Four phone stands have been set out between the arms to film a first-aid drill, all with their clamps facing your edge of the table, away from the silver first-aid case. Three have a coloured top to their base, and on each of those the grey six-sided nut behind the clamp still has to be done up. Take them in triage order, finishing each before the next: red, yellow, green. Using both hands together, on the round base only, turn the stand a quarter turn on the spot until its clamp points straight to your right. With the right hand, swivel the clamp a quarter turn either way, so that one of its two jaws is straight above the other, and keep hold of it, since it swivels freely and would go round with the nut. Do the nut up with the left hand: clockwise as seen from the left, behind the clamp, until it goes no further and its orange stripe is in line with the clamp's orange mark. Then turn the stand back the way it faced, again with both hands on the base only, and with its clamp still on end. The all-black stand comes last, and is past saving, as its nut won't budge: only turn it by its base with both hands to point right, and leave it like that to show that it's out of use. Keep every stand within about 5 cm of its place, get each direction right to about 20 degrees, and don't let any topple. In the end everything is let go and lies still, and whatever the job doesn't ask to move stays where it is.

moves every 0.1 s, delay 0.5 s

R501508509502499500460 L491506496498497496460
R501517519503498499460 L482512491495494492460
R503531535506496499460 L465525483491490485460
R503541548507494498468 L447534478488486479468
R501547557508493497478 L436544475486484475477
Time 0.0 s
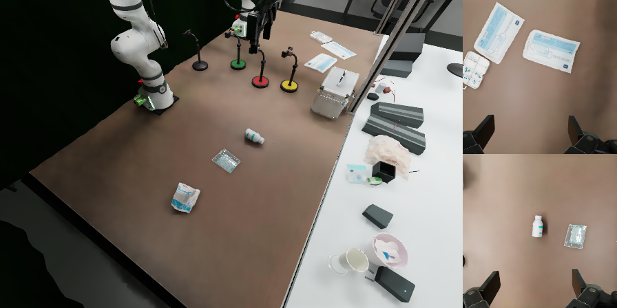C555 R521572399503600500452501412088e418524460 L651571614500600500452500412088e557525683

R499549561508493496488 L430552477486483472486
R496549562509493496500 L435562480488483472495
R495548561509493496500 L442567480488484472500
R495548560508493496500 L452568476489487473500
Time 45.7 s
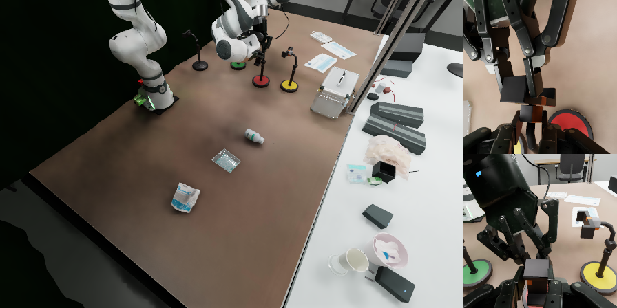C555 R537633510551543574583499444031e418523472 L542640514515583447426545550026e578552652

R503501506 L493499507482499478490
R503501506 L493499508482500478490
R503501506 L492500508487500485490
R503501506 L500500500500500500490
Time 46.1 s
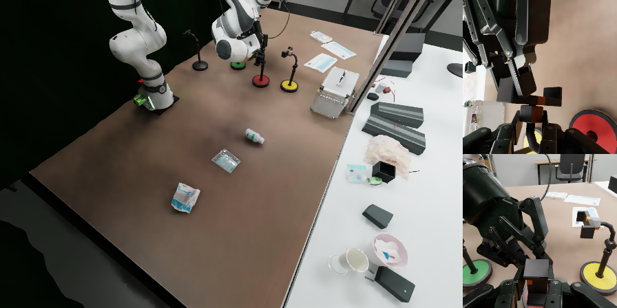C555 R537633510551543574583499444031e418523472 L543640514534568435441569541027e569546651

R503500506 L500500500500500500490
R503500505
R503500506
R503500506
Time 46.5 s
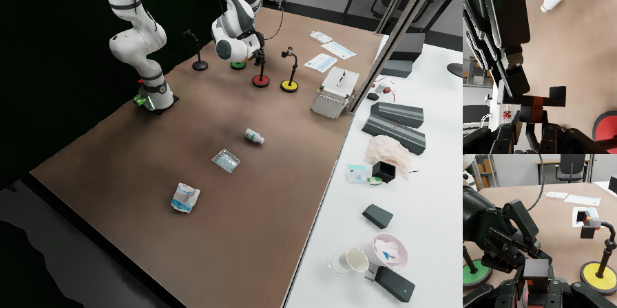C555 R537633510551543574583498444031e418523472 L543639514549547427458587528027e563544648

R502500506 Le502500501
R502500506 Le502500501
R501500505502498500518 L499500501499501500522
R500501503502498500518 L499500501499501500522
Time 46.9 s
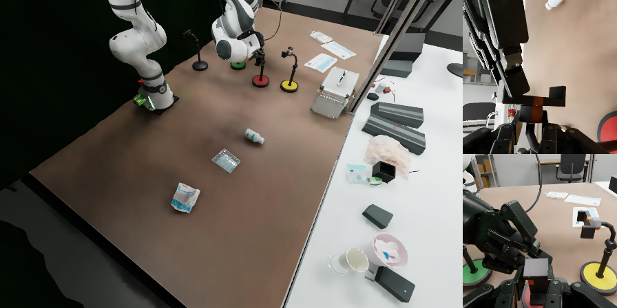C555 R537633510551543574583498444031e418523472 L544639513551545427460588526027e561544647

R500501502502498500518 L499500501499501500522
R500499500502498500510 L498501501500501500514
R502495499 L496501502500501501505
R503492498 L495502502
R502490496 L494501503
R500489494 L493500505
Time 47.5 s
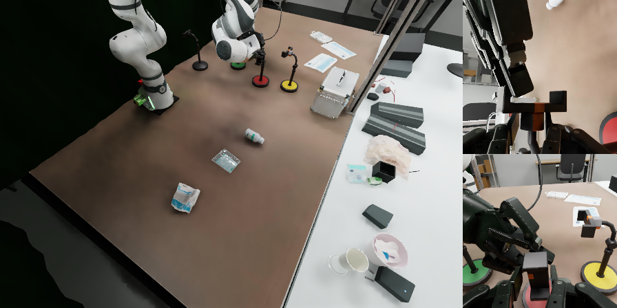C555 R537634510551543575583499444043e419523471 L544639513551545427460588526039e561544647

R496486488 L490495510
R491482483 L488491515
R485475476502499498500 L485486522
R479470470 L483482528
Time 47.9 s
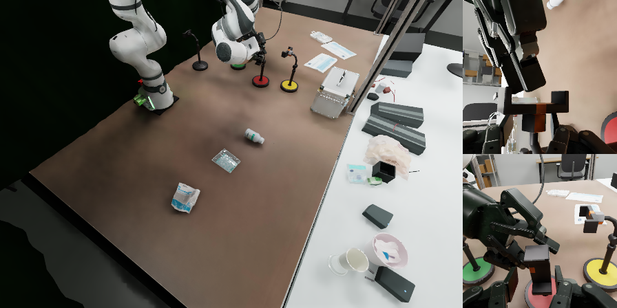C555 R536635510550544575583500444049e419524470 L544639513551545427461588526049e561544648

R485475475501500503500 L486485525505499503500
R491483482500501508500 L491489521510499505500
R501495489500502516500 L498493519519502509500
R509504492500503521500 L503496517525506511500
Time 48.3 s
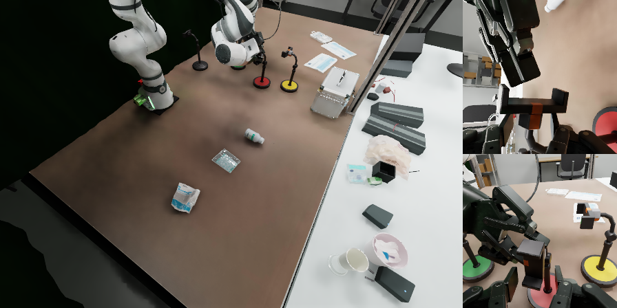C555 R535636506550544575583500444049e419523470 L542638515550545426461588527049e561543649

R519512490499505525500 L507496518527512513500
R527517491499506527500 L508494518526517514500
R533524495499506527500 L510497520523522513500
R538529499500507528500 L510500523520526513500
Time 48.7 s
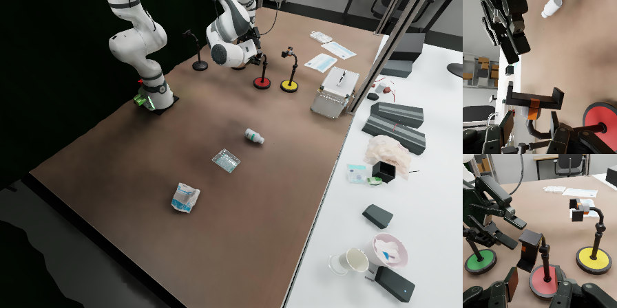C555 R531634498549547574582505443049e415522472 L536635520548549427458586530049e559539653

R541533503501507528500 L512507528516529511500
R544536505502507528500 L511514530513532511500e550516529
R544538507502508528500 L511523530510534510500e560527527
R544540508501508528500 L511529529508535510500
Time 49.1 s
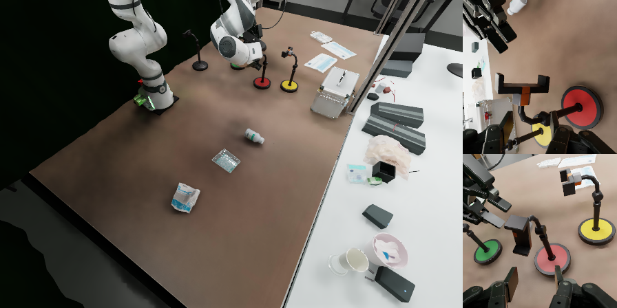C555 R532639493539561569575523438049e418523469 L538634526534571439454569555049e563536661

R541541512501508528500 L510538525504536509500
R538540515500508528500 L509544521502537509500
R530538522500508529500 L506555513498537507500
R522536527499508530500 L505565506494537504500
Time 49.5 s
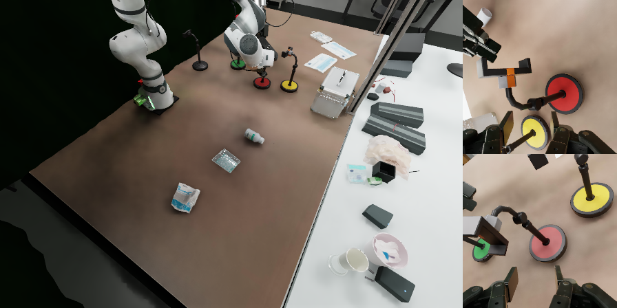C555 R539649493523572566561542433049e430529460 L544636534513583445467555577049e573537669

R513530529499507527500 L499566497491532501500
R506525530498506525500 L496562489489527499500
R501517525498504519500 L493548482490520498500
R499510520497503515500 L493535478491515497500
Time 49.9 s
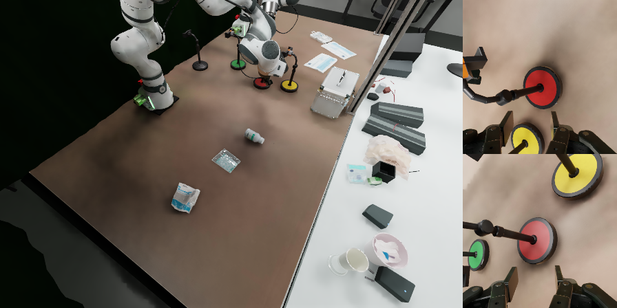C555 R547662496508577563541555427049e446540454 L551647542494587451495549587049e588546675

R500503511498502510500 L495518479493509497500e502521478
R501498503499500507500 L499507482495505498500e499510484
R502496499500500505500 L502501485496503499500
R503495497500499503500 L504498488497502499500
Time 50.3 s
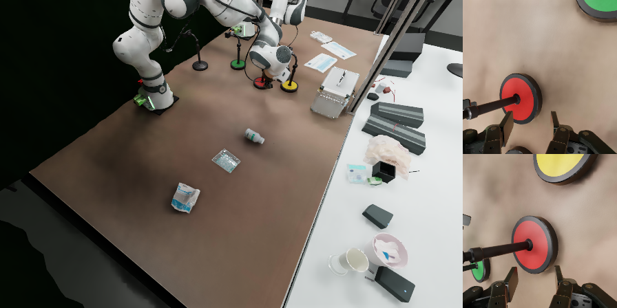C555 R549672505493579561520561424049e457549456 L554667546479584450521554582049e601562675

R502496497500499503500 L504499490
R502496498500499503500 L504500492
R502497499 L503501493
R502499500 L501501495
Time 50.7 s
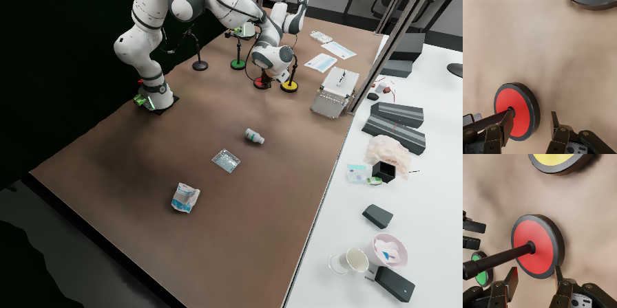C555 R548675510488579560513561422049e460552459 L551674543476582448529557577049e603570671

L500501497
hold
hold
hold
